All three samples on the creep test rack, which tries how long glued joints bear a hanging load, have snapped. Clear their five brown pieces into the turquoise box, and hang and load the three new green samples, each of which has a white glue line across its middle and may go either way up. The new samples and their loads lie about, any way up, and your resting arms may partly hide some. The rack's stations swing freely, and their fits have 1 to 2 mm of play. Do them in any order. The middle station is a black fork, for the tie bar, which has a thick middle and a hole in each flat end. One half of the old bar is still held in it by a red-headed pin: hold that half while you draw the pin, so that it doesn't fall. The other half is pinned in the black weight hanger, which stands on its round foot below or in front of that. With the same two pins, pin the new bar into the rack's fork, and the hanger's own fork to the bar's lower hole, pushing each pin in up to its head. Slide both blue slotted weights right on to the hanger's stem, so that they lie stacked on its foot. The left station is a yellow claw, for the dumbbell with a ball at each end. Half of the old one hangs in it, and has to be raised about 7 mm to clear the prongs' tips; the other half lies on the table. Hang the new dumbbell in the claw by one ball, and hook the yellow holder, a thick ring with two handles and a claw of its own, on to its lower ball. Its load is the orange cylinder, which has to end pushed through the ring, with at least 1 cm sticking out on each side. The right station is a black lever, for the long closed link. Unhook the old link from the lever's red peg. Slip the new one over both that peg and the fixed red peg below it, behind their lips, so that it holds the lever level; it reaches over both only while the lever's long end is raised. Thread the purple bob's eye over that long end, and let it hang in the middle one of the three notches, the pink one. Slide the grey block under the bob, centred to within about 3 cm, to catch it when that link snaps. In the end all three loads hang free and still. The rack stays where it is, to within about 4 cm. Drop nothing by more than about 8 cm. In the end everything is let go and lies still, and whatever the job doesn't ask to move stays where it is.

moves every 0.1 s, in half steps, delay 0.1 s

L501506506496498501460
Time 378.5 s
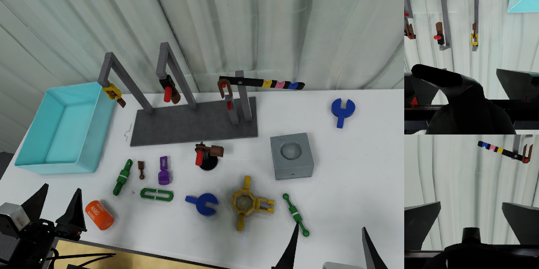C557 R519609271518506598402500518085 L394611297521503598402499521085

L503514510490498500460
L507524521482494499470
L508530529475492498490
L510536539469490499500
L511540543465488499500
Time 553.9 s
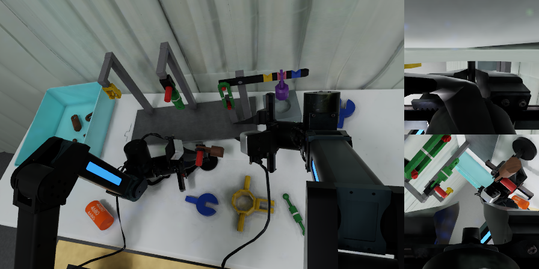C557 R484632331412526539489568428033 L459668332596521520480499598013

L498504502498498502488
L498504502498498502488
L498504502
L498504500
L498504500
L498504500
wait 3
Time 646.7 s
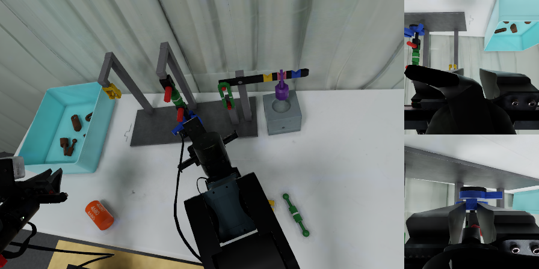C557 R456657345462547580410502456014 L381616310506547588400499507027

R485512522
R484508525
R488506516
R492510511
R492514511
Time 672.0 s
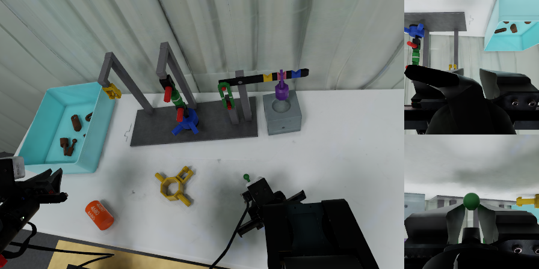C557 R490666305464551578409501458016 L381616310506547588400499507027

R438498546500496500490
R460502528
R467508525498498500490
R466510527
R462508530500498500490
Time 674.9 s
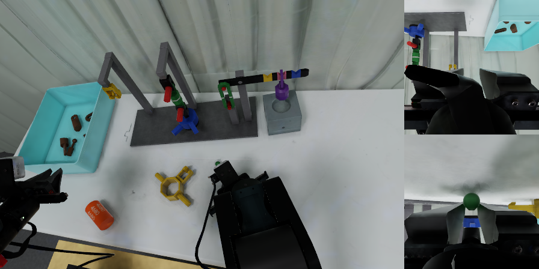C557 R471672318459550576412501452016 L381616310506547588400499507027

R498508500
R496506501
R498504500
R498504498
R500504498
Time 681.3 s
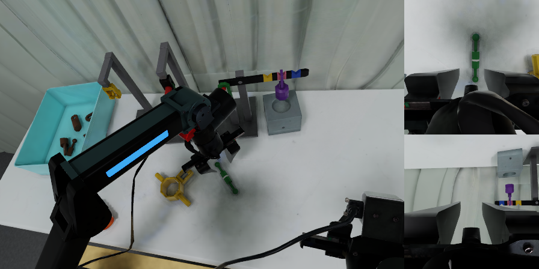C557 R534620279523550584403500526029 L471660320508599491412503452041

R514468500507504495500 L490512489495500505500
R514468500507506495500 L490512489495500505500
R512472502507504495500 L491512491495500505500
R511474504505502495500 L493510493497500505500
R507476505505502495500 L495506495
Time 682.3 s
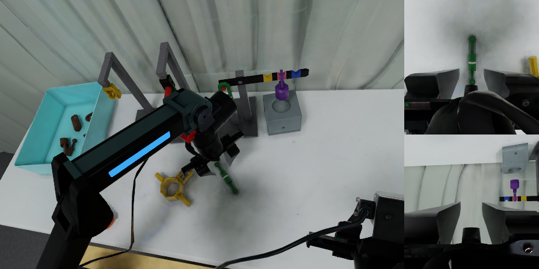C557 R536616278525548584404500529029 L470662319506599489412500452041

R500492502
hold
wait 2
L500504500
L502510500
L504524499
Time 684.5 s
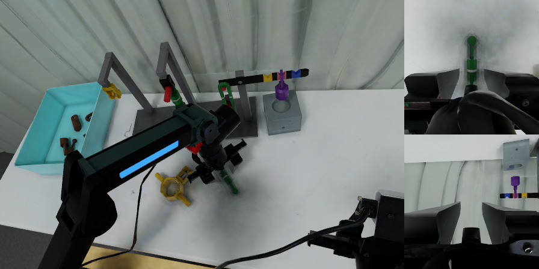C557 R536615279526547585404500529029 L470673318506599489412500452034

L502506498498500498472
L502504498500500500485
L500504498500500500485
L500504498500500500485
L500504498
L500504498
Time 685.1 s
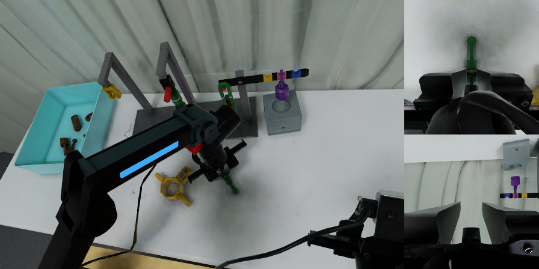C557 R536615279526547585404500529029 L470673318506599489412500452016

L500504498
L500504498
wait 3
L500492498
L500482498
L494466503504502499490
L487448506510506500490
L475438520522510499490
L464440532532514497490
L453452539540518498490
L448456546544520497490
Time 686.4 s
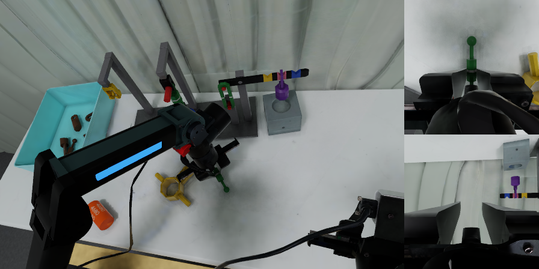C557 R536615279526547585404500529029 L465665318506600498410505457016

L451456550546522497490
L453454552548522497490
L453454552548522497490
L453452552548522497490
L453450552548520497490
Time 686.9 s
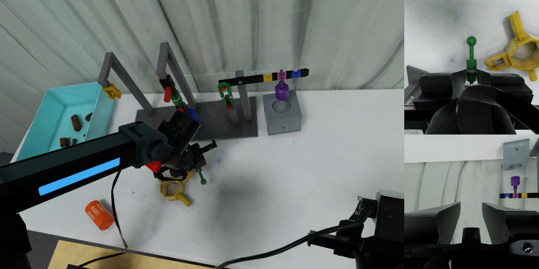C557 R536615279526547585404500529029 L450659325510595529404517477016

L453448552548520497490
L453448552548522497490
L453446552548522497490
L453444550548522497490
L455442549550522496490
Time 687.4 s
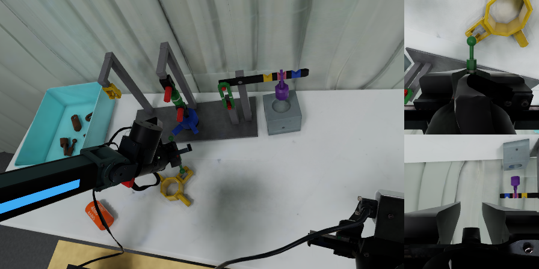C557 R536615279526547585404500529029 L439654331517584552402522497016

L457442547550522496490
L459442547550522496490
L459440547550522496490
L458438545550524496490
L458436543550524496490
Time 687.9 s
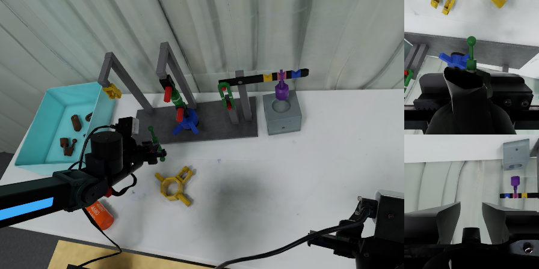C557 R536615279526547585404500529029 L425647339528562573404520520016

L458434543550524496490
L458434541550524496490
L457436539550524498490
L457440535550524498490
L458440533548524499490
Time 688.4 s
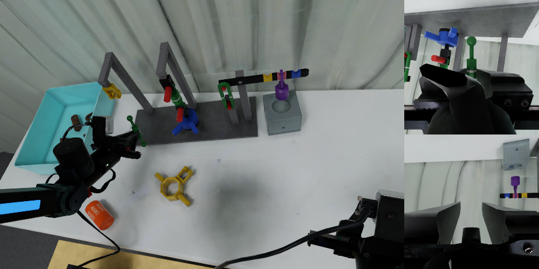C557 R536615279526547585404500529029 L413639346542537583409513540016

L475450522536516499490
L481454521530514499490
L483458523528514500490
L478460526528512500490
L489464518522508501490
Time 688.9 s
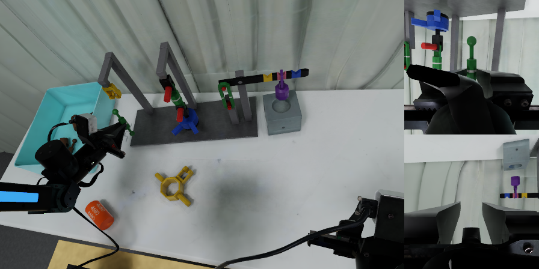C557 R536615279526547585404500529029 L407635350550522583414507550016

L494468517516506502490
L495472519514504502490
L493476521512504502490
L493476519512504500490
L496476515512504500490
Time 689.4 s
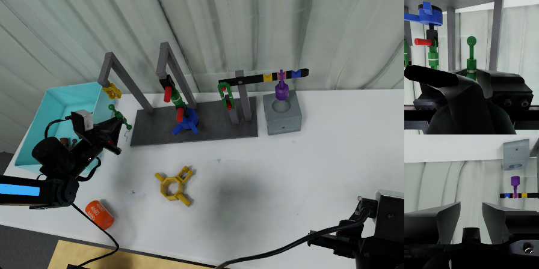C557 R536615279526547585404500529029 L405633354553517583416503554016

L498478516510502500490
L501478518508502501490
L500478514506500501490
L499482508
L499482504506500501490
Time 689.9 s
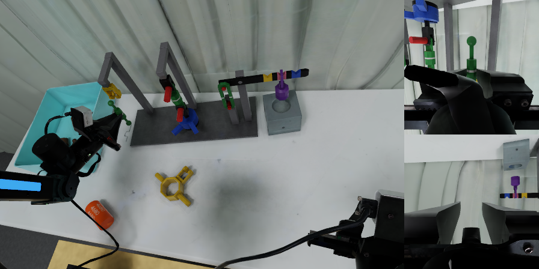C557 R536615279526547585404500529029 L405633356554515583416503554016

L499480506508500501490
L499480506508500501490
L499480506508500501490
L499484504
L498488502
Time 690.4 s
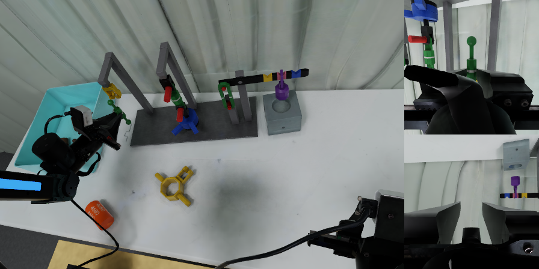C557 R536615279526547585404500529029 L405632357554514583416502554016

L500490502
L500494500
hold
hold
hold
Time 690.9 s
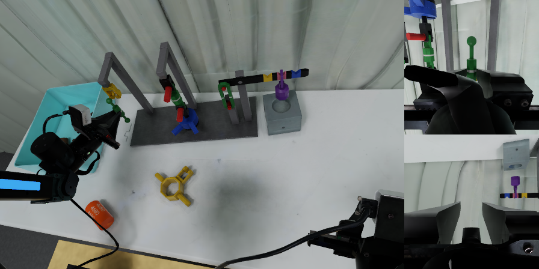C557 R536615279526547585404500529029 L405630357554513583416500554016

hold
L498502502
L499502506
L498502510
L498506510
L500510512
L502510514
L503508518
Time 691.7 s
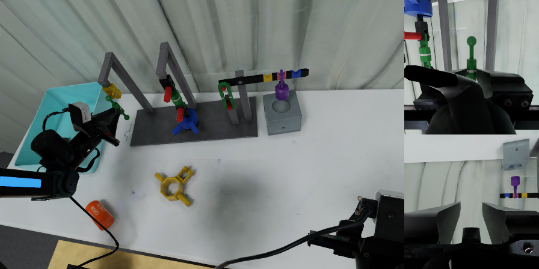C557 R536615279526547585404500529029 L404630359554512584416500554016

L503508522
L502508516
L504510514
L504508514
L504510514
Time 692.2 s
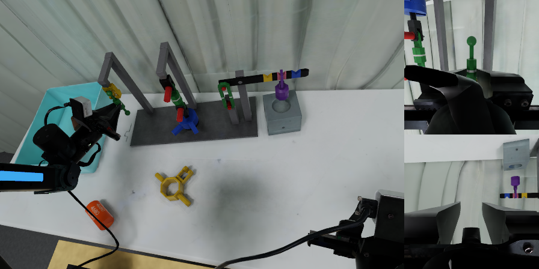C557 R536615279526547585404500529029 L404630363554512583416500554016

L504512512
L503514510
L505518503
L504520501
L502516502
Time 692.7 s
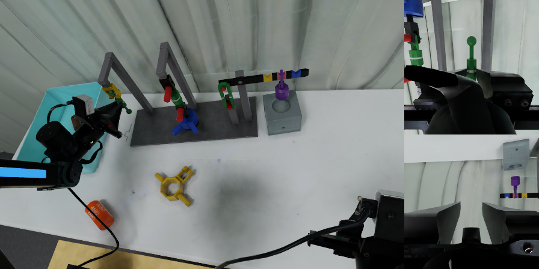C557 R536615279526547585404500529029 L405632365554512583416500554016

L502512502
L502506502
L502504502
L502504500
L502504500
L502504500
L502504500
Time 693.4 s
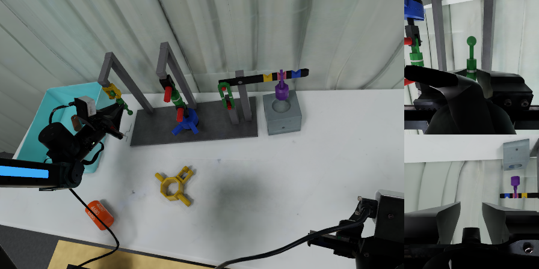C557 R536615279526547585404500529029 L405633365554512583416500554016

hold
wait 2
L500500500498500500514
L500502500498500500514
L500502500498500500512
hold
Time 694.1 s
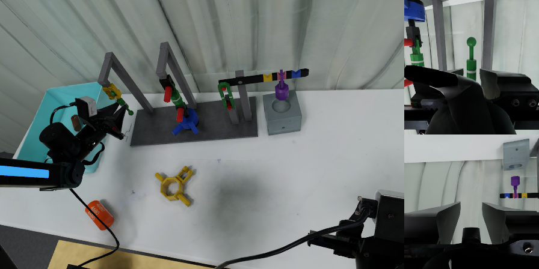C557 R536615279526547585404500529029 L405634365554513583416501554028

hold
hold
hold
L500498498
L497496494
L489496483
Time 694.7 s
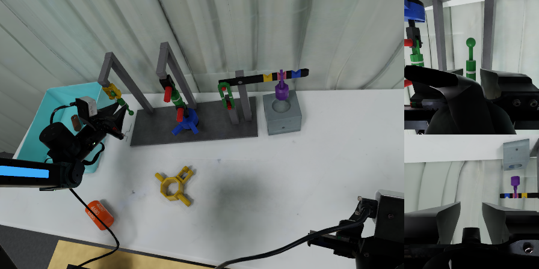C557 R536615279526547585404500529029 L405634365554514583416501554029

L482496474
L476494459
L476490449499502504500
L486488437490504512526
L498488432482504517526
